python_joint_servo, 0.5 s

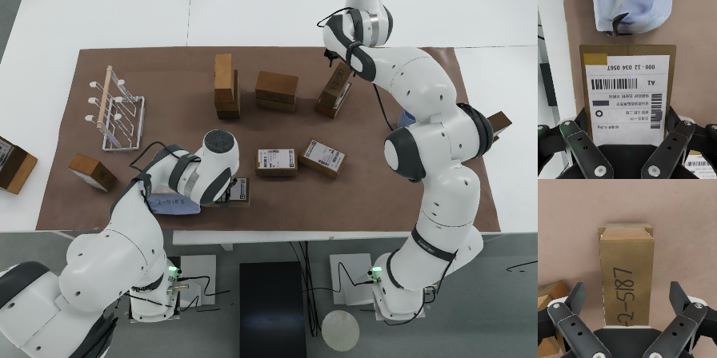R joints 24 25 -16 -84 6 109 41, 663 -248 155, 0 0 -100, -50 -87 0, 88. L joints -14 -39 -41 -154 -23 120 -121, 229 156 102, 0 7 -100, 100 -2 0, 85. Camera -140 10 1135, 37 1 -93, -1 -100 -1
right.servo_j([0.424, 0.432, -0.274, -1.466, 0.096, 1.902, 0.712])
right.gripper.move(0.088)
left.servo_j([-0.237, -0.676, -0.710, -2.697, -0.406, 2.090, -2.104])
left.gripper.move(0.085)

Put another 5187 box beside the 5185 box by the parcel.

right.servo_j([0.423, 0.435, -0.274, -1.460, 0.094, 1.903, 0.715])
left.servo_j([-0.235, -0.654, -0.714, -2.698, -0.409, 2.113, -2.103])
left.gripper.move(0.045)
